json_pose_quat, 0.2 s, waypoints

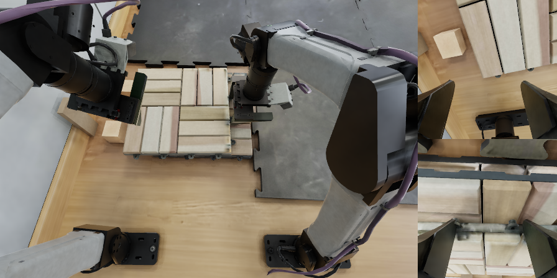R 374 -66 63, 3 4 -100, -100 -2 -3, 87. L 282 212 180, 35 -5 -93, -25 -97 -4, 87. Camera 58 3 560, 40 1 -92, 1 -100 -1
{"right": {"position": [0.374, -0.066, 0.063], "rotation": [0.026, -0.713, 0.701, 0.004], "gripper": 0.087}, "left": {"position": [0.282, 0.212, 0.180], "rotation": [0.005, 0.975, -0.125, 0.182], "gripper": 0.087}}

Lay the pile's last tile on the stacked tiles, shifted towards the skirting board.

{"right": {"position": [0.381, -0.031, 0.061], "rotation": [0.060, -0.708, 0.703, 0.038]}, "left": {"position": [0.279, 0.215, 0.189], "rotation": [-0.007, 0.974, -0.127, 0.188]}}
